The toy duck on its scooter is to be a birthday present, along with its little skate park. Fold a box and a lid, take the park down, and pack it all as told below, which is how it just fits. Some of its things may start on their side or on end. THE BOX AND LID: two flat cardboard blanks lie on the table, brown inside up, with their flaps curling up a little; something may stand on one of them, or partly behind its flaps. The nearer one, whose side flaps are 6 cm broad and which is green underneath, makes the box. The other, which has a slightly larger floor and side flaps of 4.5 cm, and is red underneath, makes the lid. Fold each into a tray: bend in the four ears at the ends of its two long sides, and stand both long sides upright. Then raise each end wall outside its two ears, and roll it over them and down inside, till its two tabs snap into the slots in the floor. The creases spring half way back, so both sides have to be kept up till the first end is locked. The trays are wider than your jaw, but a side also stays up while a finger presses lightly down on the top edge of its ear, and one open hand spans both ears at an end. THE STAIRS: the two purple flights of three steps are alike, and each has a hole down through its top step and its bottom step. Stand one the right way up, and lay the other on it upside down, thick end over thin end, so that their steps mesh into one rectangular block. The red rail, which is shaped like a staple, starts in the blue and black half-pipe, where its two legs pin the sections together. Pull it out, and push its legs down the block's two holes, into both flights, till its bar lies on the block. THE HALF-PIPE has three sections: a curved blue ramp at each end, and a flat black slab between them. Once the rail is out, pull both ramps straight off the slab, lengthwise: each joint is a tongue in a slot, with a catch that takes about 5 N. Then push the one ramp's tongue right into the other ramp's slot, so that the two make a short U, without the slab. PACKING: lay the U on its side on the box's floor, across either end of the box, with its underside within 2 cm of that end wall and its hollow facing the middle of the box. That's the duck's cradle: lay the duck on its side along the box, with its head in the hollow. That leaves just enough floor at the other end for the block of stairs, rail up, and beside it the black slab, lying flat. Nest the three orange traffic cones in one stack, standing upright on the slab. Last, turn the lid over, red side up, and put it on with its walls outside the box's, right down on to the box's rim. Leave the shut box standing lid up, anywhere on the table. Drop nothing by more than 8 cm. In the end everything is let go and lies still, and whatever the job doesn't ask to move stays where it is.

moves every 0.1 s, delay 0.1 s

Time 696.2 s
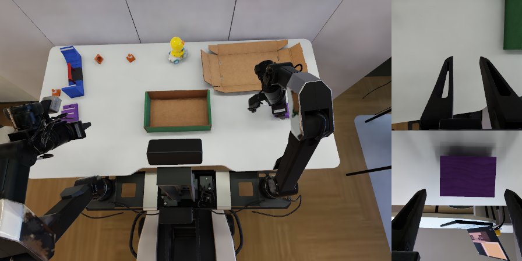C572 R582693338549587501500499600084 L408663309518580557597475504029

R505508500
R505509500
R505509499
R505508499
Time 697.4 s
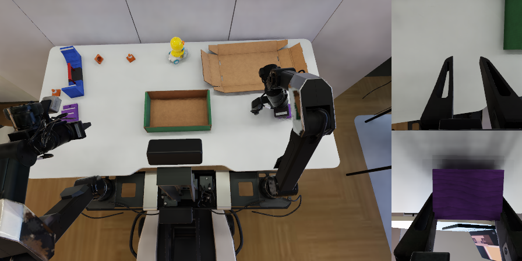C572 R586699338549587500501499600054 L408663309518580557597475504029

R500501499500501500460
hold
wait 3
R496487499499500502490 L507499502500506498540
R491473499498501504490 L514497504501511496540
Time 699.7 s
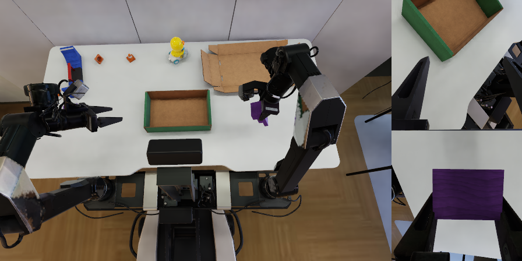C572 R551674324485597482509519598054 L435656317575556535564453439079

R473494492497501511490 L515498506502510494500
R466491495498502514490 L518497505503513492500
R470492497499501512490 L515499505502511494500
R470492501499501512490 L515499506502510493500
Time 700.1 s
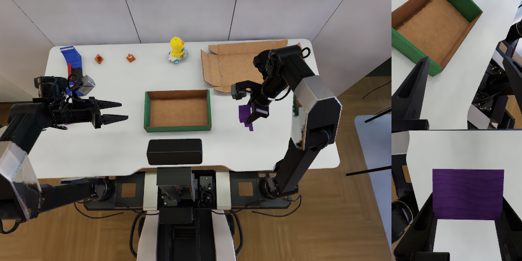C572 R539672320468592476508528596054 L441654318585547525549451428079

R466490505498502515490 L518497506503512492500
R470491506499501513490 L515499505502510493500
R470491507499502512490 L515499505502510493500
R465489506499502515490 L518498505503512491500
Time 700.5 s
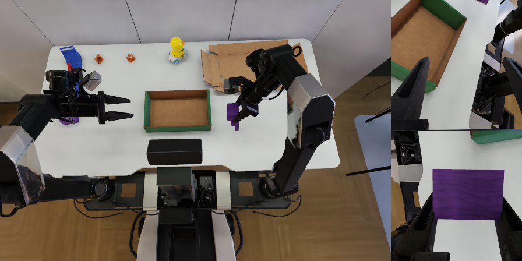C572 R528669321451583473506534594054 L447653320592537514532450419079

R470490505500501513490 L516499505502510493500
R470491505499501512490 L508502504500505497500
R465489506499502515490 L503501502
R469490506500501513490
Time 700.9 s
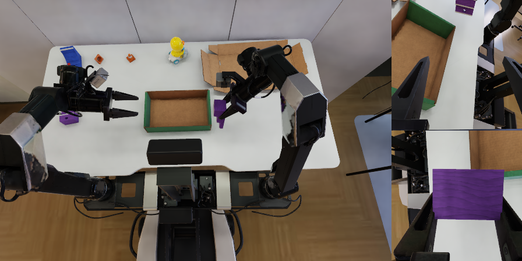C572 R515666323436571472504539592054 L452652322595529506520451415079

R470491504499501513490
R466489504498502515490
R471491503499501512490
R470491503499501513490
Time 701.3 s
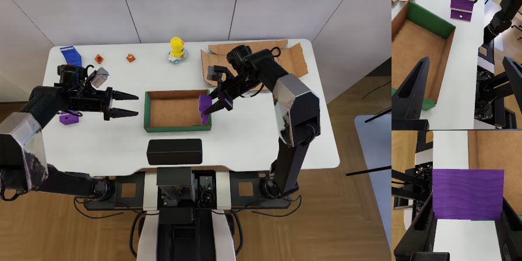C572 R503663325423557473500543590054 L452652322596529506520451415079

R466489504498502515490
R470491502500500513490
R470489500501500514490
R466485500499502516490
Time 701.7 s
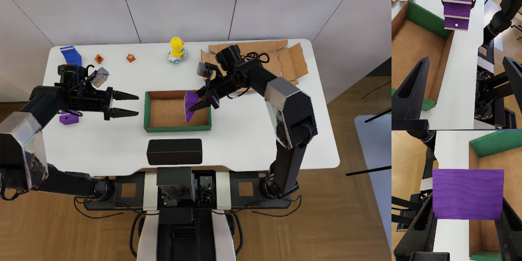C572 R490661327413542473496547588054 L452652322596529505520451415079

R471487498501500513490
R472487495501500513490
R471486497499501514490
R472487494501500514490
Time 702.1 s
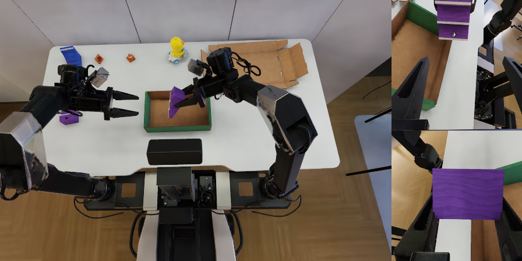C572 R479657328406525476491550586054 L452652322596529505520451415079

R483492495502499509490
R486495496501500507490
R486492498500501507490
R485492496502500507490
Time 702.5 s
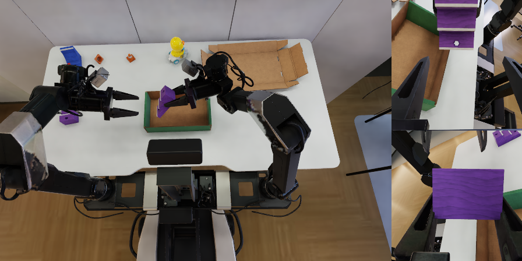C572 R472654327403512477486551585054 L452652322596529505520451415079

R488493496501500505490
R490493497501500505490
R491493498501500504490
R492494498501500504490
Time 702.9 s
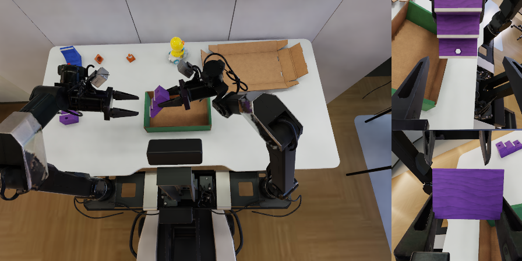C572 R467653326403506478484551585054 L452652322596529505520451415079

R492493498501500504490
R492493497501500505490
R494494497501500503490
R497496498
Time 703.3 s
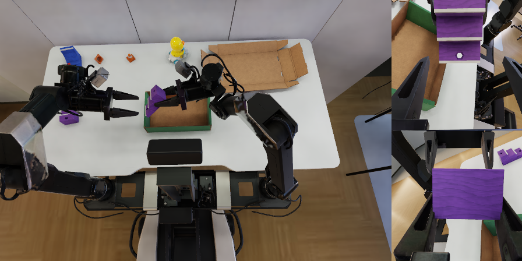C572 R465652326402501478482551584054 L452652322596529505520451415079

R499495499
R499494498
R499494498
R499494498
R500494499
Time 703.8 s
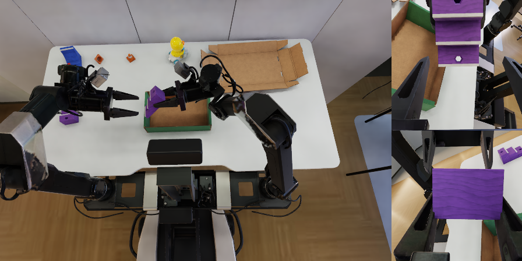C572 R464652326402502478482552584054 L452652322596529505520451415079

R500495499
R499497500
hold
hold
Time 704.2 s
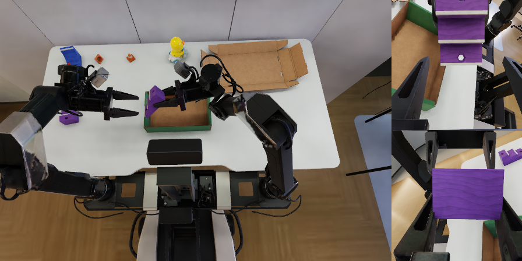C572 R464651326402501478482550584054 L452652322596529505520451415079

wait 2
R501503503493502497490 L498502501505497505500
R502506505486504494490 L495504501510494510500
R503507506484504493490 L495503499513493512500
R503506506484504493490 L496501498514493512500
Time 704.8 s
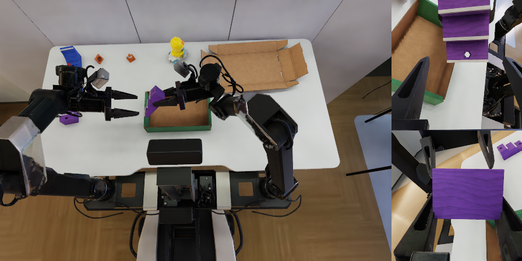C572 R464653327402504481487561578054 L451654323592537512528459413079

R503505508484505493490 L497501498514494512500
R503505508484505493490 L497501498514494512500
R503504508483504493490 L497501498514493512500
R502505508483504493490 L498501498514493512500
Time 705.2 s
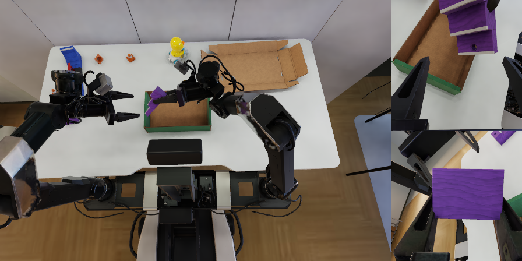C572 R465656329402511485499578562054 L449656324582550529543481412079

R502505508484505493490 L500501497514494512500
R501505508484505493490 L501501497513494511500
R500505508484505493490 L501501497513494511500
R500505508484504493490 L501502498514494512500
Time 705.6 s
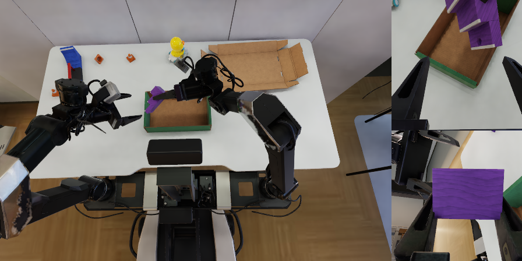C572 R465659331403519487512590542054 L448657324568558546553505415079

R500507508483504492490 L503502497513494512500
R499507508483505492490 L504502497513495511500
R498507508483505493490 L505502497513495511500
R498507508483504493490 L505503498512494511500
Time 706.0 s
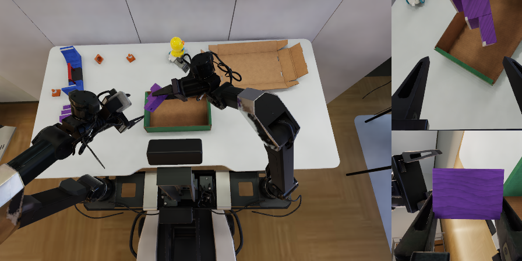C572 R464661333404527488524595520054 L449659325551559562558530424079

R497508508483504493490 L507503497512495511500
R497507509483505493490 L507503498512495512500
R497507508484504492490 L508504498512495512500
R496507508484504492490 L510506499511494512500
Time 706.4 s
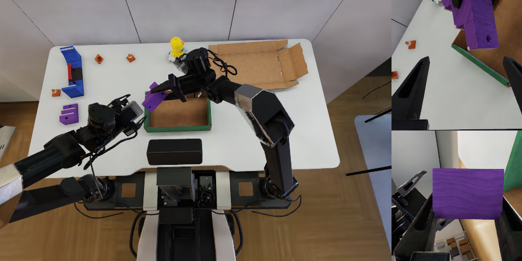C572 R463664336407535486535593495054 L450658325534554577558552437079

R496506508484504493490 L510507499510495512500
R496506506486504495490 L510507499509496511500
R497505505489503496490 L507506499507497508500
R497505505490502495490 L507506499506497508500
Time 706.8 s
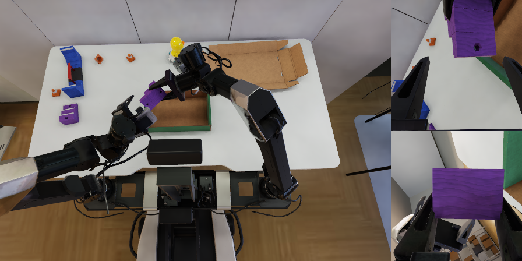C572 R461666338410540484543587475054 L453660325520547586554568450079

R496505505489503495490 L506505500508496509500
R496505505489503495490 L508505500508496509500
R498504503493502497490 L505505500504498506500
R499501502 L503504500
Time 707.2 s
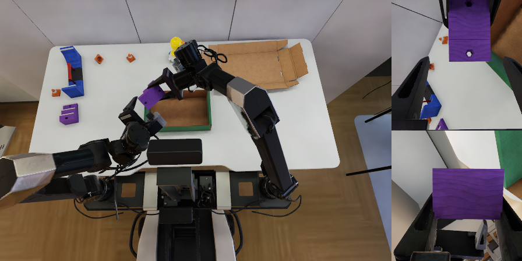C572 R460668339412544481548579462054 L455661325510540591548578460079

hold
hold
hold
hold
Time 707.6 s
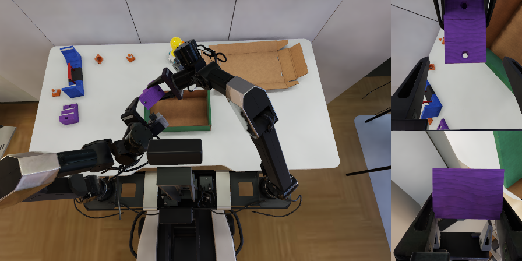C572 R460668340412544481548579461054 L455661325510540591547579460079

hold
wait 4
L500504507
L501509514
L499509511
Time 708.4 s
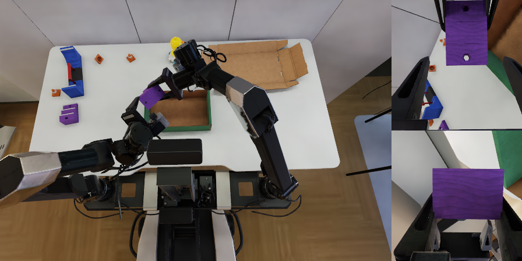C572 R460668340412544481548578461054 L456662326510539591547579461079

L499509511
L501507513500500499500
L500507513
L499506508
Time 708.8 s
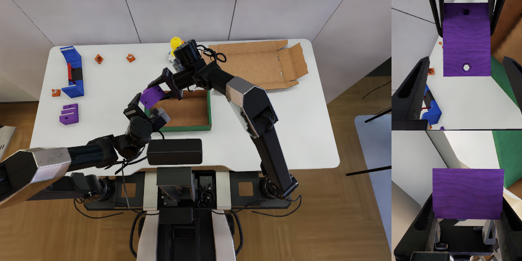C572 R460668340412544481548578461054 L456664331510539592547579461079

L500504507
L501503507
L501504508
L501504508
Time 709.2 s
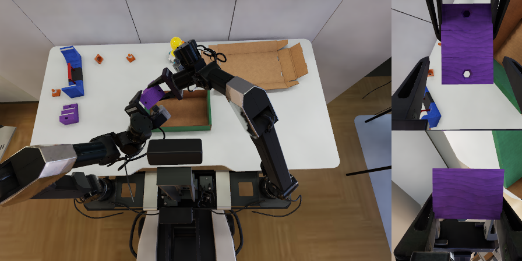C572 R460668340412544481548578461054 L456666334510539592547579461079

L500504508500500500500
L500504506
L499503504500500500460
L499502502500500500460
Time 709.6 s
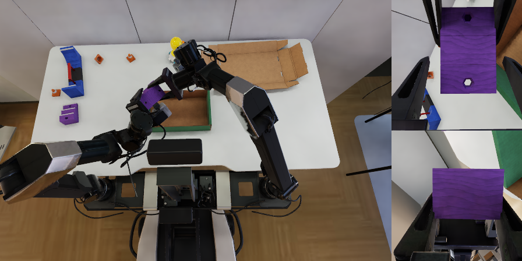C572 R460668340412544481548578461054 L456667336510538592547579462072

L499501501500500500460
L500500501500500500460
L500500500500500500460
L500500500500500500460
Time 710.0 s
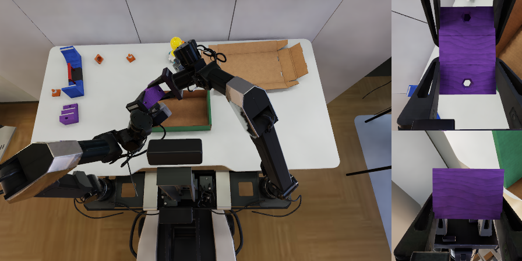C572 R460668340412544481548578461054 L456667336510538592547579462054

hold
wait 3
R500500500500500500518
R500500499500499500518
R500500500500500500515
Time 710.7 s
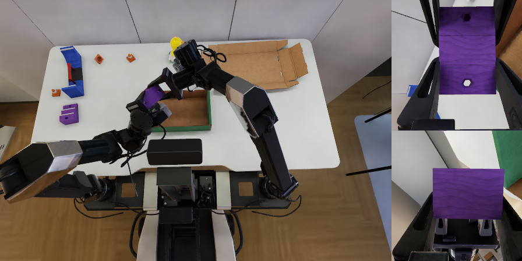C572 R460668340412544481548578461062 L456667336510538592547579462054

hold
hold
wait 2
R509497501
R516493502
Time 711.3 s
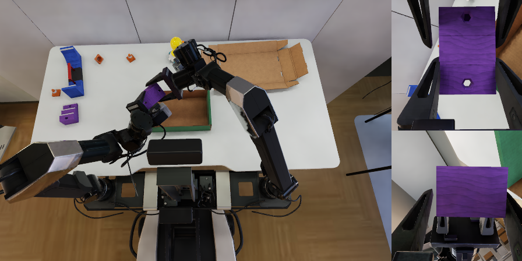C572 R460668340412544481548578461070 L456667336510538592547579462054

R519490504
R512493504
R509495502
R509495502
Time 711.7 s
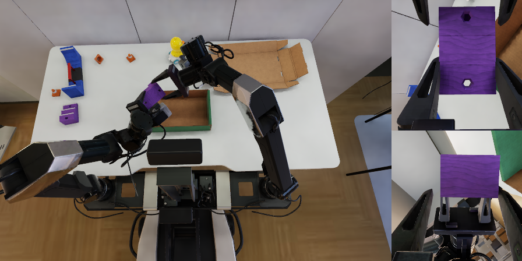C572 R465665341412544481548578461070 L456667336510538592547579462054

R510494503
R508494503
R507493502
R507493502
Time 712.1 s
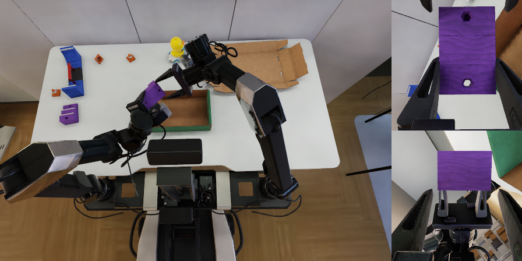C572 R468664341413545481549578460070 L456667336510538592547579462054

R508493503
R505495502
R503496502
R501497500
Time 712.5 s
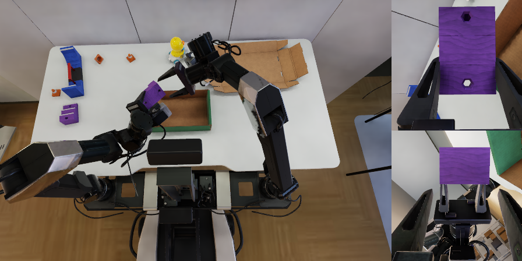C572 R470663342413545481548578460070 L456667336510538592547579462054

R501497501
R500497501
R500498501
hold
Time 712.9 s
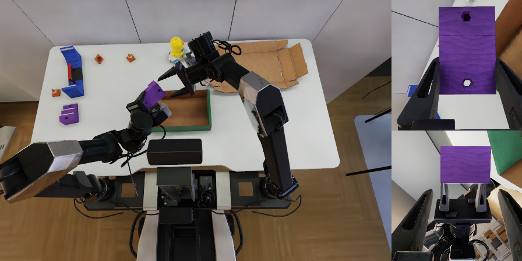C572 R470663342413545481548578460070 L456667336510538592547579461054

hold
hold
R507502493508497501514 L485503500498495495490
R514505486515493501514 L470506500495489490490
R512505488509496500508 L474503500497492493490
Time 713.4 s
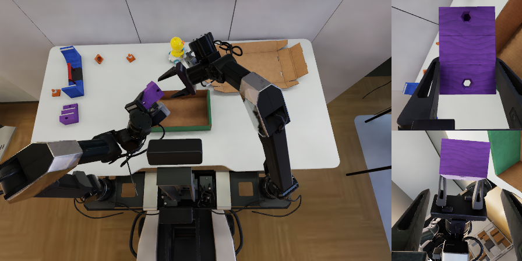C572 R472663340412545481548582469080 L453669336508540591552576462054

R512506489509497500500 L475500500498492493490
R516509486515494500500 L469502500496489489490
R513508488509496499500 L475501500497492493490
R512506488509497499500 L474501499497492493490
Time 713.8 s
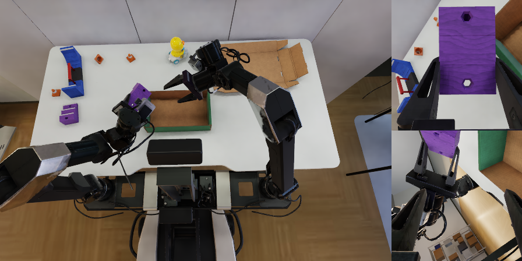C572 R477665336413546482548587488084 L442671336501545589565568466054

R515508485514494499500 L469503499496489489490
R512506488509496499500 L474501500498492493490
R513506489509497499500 L474501500498492493490
R515509486515494500500 L468503500496489489490
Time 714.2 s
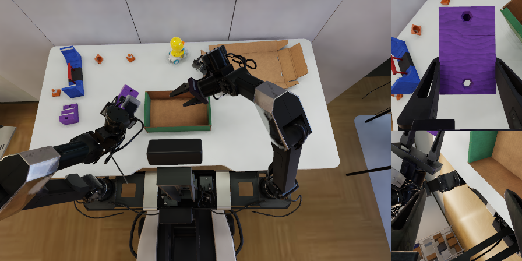C572 R482666332414548484548588506084 L433673335496549587575558470054

R512507488509496499500 L475501500497491493490
R512507488509496499500 L474501499498491493490
R516508485514494499500 L469503499497489489490
R513507488509496499500 L474502499498491493490
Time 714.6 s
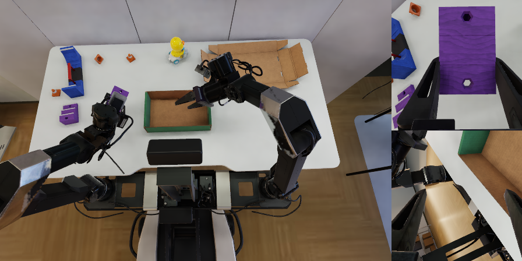C572 R487668327415550486546585526084 L423675335492554584585547477054

R513506488509496499500 L474502499497491493490
R515508485514493499500 L469504500496489490490
R512507488509496499500 L474500501498490493490
R512506488509496499500 L474500501498491492490
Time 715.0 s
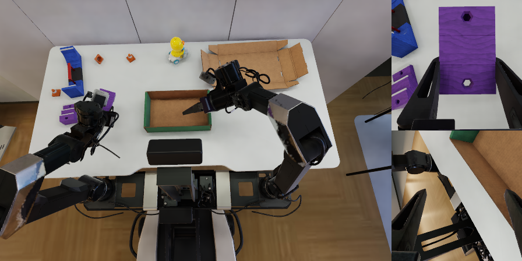C572 R492670323415552488543579543084 L411677334487560579592536487054

R516509485514493498500 L470502500496490489490
R513507488509496498500 L473500500498490493490
R513507488509496499500 L474500501498490493490
R516509485514493499500 L469503500497489490490
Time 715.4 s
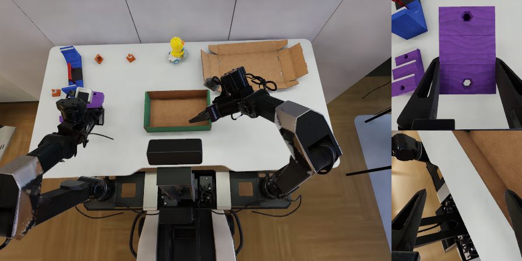C572 R497672318416554490538571559084 L402679333486565574597525496054

R513507488508496498500 L474501501498490494490
R513506487509496498500 L473503500497490493490
R516508485514493498500 L469505501495489490490
R512507487508495499500 L473503501496490494490
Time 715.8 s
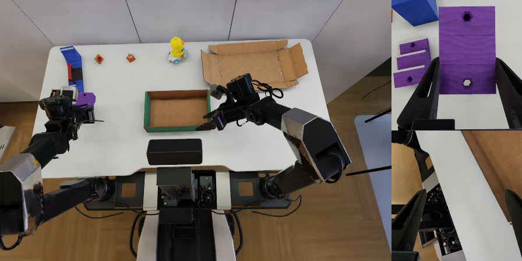C572 R502674314417556492533559574084 L392680332485570570599513508054

R513507488508495498500 L474504501497491493490
R516509484514493498500 L470506500496489490490
R513506487509496498500 L473504500497490493490
R513507487509495498500 L489501502498496497490
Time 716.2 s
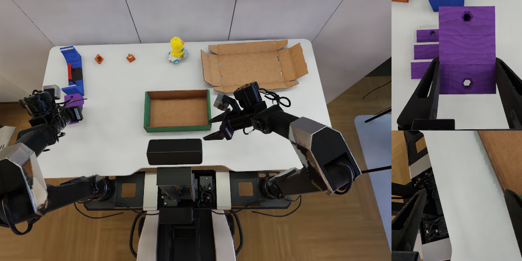C572 R507676309419558494526546585084 L381682332484575564598503521054

R516510485514492498500
R519514481515491497500 L500499502
R519515482515492497500
R512511489508496498500
